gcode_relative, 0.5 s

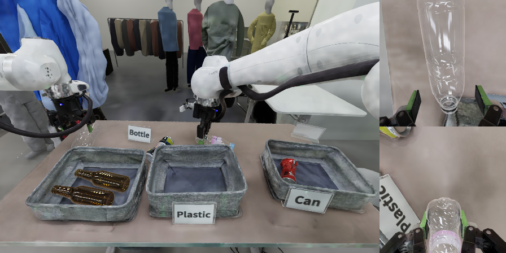R 603 -70 48, -14 6 -99, 91 -39 -15, 49. L 585 450 90, 0 0 -100, 21 -98 0, 87. Camera 39 7 494, 83 -2 -56, -1 -100 3

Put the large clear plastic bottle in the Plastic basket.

T1 G91 G1 X-10.8 Y8.0 Z68.2 A-0.3 B-5.1 C3.6 S9.2
T2 G91 G1 X0.0 Y0.6 Z-39.6 A-0.2 B0.2 C-0.7 S87.0
